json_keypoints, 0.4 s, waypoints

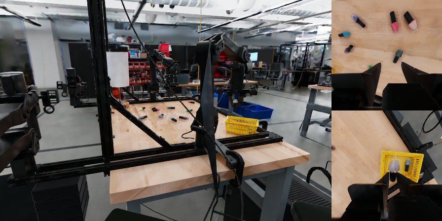R 246 -319 136, 12 11 -99, 79 -61 3, 15. L 68 166 104, -3 -24 -97, -8 97 -24, 45. Camera -321 -1032 351, 27 92 -27, 96 -28 0
{"right": {"points": [231.9, -332.5, 254.9, 231.9, -308.6, 136.0, 260.1, -330.1, 136.9]}, "left": {"points": [71.2, 195.0, 220.1, 65.4, 197.3, 95.9, 70.8, 134.6, 111.5]}}

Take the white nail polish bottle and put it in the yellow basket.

{"right": {"points": [294.8, -356.7, 215.7, 269.6, -367.7, 98.4, 284.7, -380.8, 98.1]}, "left": {"points": [57.2, 178.9, 181.7, 67.3, 213.3, 62.6, 47.1, 150.6, 61.0]}}
